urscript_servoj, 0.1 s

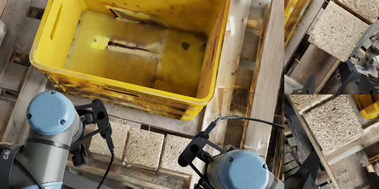R joints -27 -46 -125 -97 87 -1, 222 -167 279, 8 2 -100, 90 -44 6, 88. L joints -85 -49 -123 -99 91 61, 213 168 286, -2 -1 -100, -83 -56 2, 71. Camera 129 -19 1151, 27 7 -96, 25 -97 0
servoj([-0.4658, -0.8070, -2.1856, -1.6970, 1.5204, -0.0156]) # right
rq_move(0) # right
servoj([-1.4787, -0.8546, -2.1406, -1.7358, 1.5923, 1.0635]) # left
rq_move(48) # left

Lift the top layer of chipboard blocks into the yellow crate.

servoj([-0.4488, -0.8109, -2.1931, -1.6922, 1.5285, -0.0272]) # right
servoj([-1.5009, -0.8587, -2.1438, -1.7434, 1.5934, 1.0690]) # left
rq_move(47) # left
